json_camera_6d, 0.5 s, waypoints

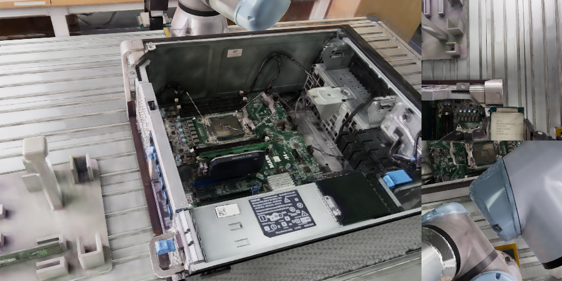R -96 -209 580, -10 68 73, -28 -72 63, 46. Camera 510, 11 -67 -73
{"arm": {"position": [-0.096, -0.209, 0.580], "rotation": [-0.956, 0.137, -0.259, -0.275, -0.724, 0.632], "gripper": 0.046}}

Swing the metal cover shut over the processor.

{"arm": {"position": [0.018, -0.148, 0.557], "rotation": [-0.950, 0.145, -0.275, -0.291, -0.728, 0.621], "gripper": 0.006}}
